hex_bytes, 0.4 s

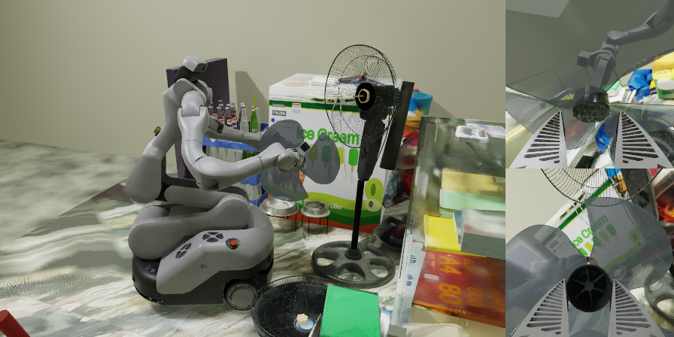R 198 648 1900, 20 30 93, 69 64 -35, 77. L 192 664 1958, 30 3 -95, -84 48 -25, 95. Base. Head -18 31. Camera 1312, 0 34 94, 100 0 0

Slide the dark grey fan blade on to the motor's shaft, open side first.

8097F88038078057FF7207FB80886780080980134C800800800800800
